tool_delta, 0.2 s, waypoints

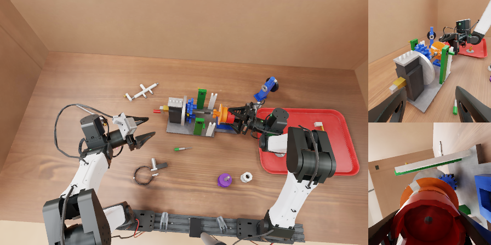R 198 774 369, -92 6 38, -4 97 -23, 63. L -114 687 281, 89 14 44, 45 -1 -89, 59. Camera 868, 1 92 40, 100 -2 0

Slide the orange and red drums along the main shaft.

R499502507500501501485 L500500500500500500501
